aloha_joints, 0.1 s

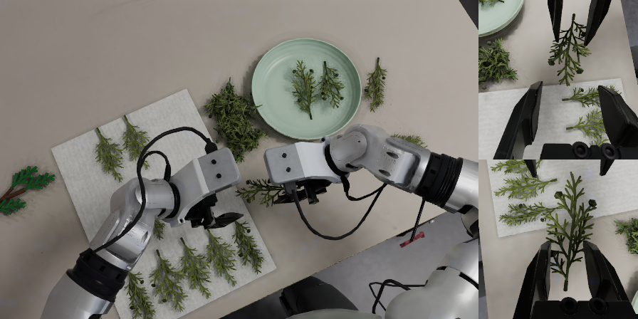R joints -50 -69 52 -16 49 34 48, 258 -74 93, 8 67 -74, 99 -12 -1, 29. L joints -64 51 -56 -6 -44 39 -55, 267 -6 114, -8 -71 -70, -100 9 2, 52. Camera 89 54 926, 27 -11 -96, -36 -93 0
[-1.123, 0.889, -0.971, -0.103, -0.765, 0.684, -0.967, 0.63, -0.881, -1.197, 0.911, -0.287, 0.849, 0.585, 0.833, 0.35]

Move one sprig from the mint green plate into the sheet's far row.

[-1.135, 0.877, -0.970, -0.107, -0.763, 0.685, -0.967, 0.65, -0.881, -1.206, 0.916, -0.287, 0.841, 0.583, 0.846, 0.00]
